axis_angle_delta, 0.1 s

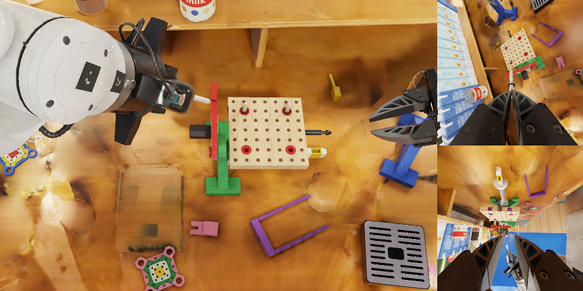R 380 -229 225, 4 89 -45, -100 3 -2, 21. L 393 93 316, 41 -33 -85, -79 34 -52, 7. Camera 94 39 784, 42 -1 -91, -4 -100 0

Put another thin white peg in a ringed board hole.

right rotation: 0.69 0.62 -0.37 0.1; gripper: 2.2
left position: 1.3 -3.0 -0.1; rotation: 0.46 -0.57 -0.68 7.3; gripper: 0.0
